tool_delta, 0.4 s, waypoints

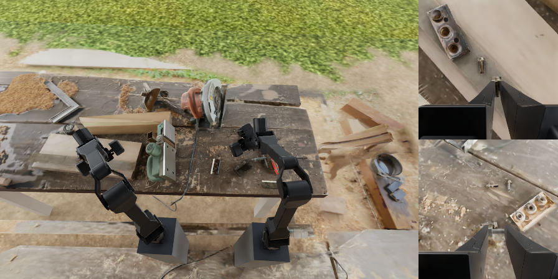R 165 904 551, -32 80 50, 86 2 51, 15. L -466 885 444, -26 91 31, 75 -1 66, 5. Camera 965, 1 85 53, 100 -1 0

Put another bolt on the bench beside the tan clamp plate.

R534512555479487530485 L491501523500500500495
